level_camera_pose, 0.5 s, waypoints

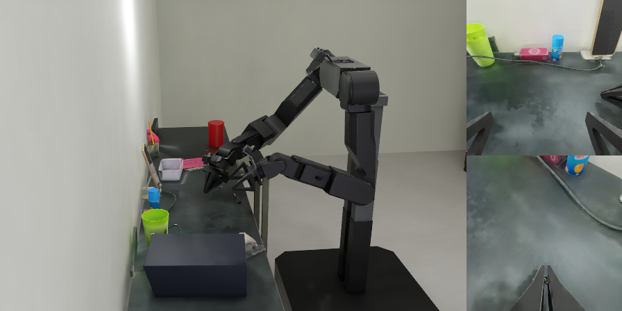R -104 764 1706, -48 68 -55, -76 0 65, 3. L 3 671 1565, -92 39 -10, -10 2 99, 99. Camera 799, 0 34 94, 100 0 0
R474691677452568445424500565003 L501668641408539490490502599099

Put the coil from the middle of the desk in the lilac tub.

R444679714451578462439501579000
